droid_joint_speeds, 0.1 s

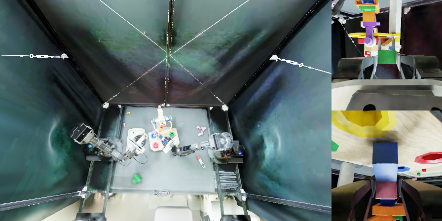R joints 5 17 26 -78 37 -70, 81 17 76, 54 55 -64, -74 67 -4, 26. L joints -30 -14 52 82 76 53, 69 151 227, 79 -56 -25, 57 82 -2, 29. Camera -218 19 1240, 44 -2 -90, 1 -100 2

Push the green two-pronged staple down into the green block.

[0.00, 0.00, 0.00, 0.00, 0.00, 0.00, 1.00, 0.24, 0.57, -0.23, 0.25, -0.22, -0.32, 1.00]
